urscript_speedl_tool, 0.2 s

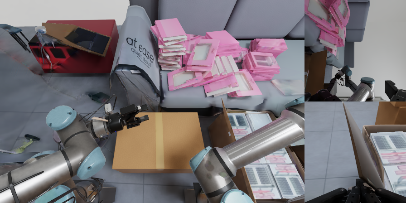R 938 826 191, -8 72 -69, -99 0 11, 0. L -22 495 257, 95 0 33, 0 -100 0, 87. Camera 778, -1 85 53, 100 1 0

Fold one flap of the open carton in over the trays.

speedl(in_tool([0.026, 0.052, -0.012, 0.00, 0.00, 0.00]), a=5) # right
rq_move(254) # right
speedl(in_tool([0.000, 0.000, 0.000, 0.00, 0.00, 0.00]), a=5) # left
rq_move(1) # left
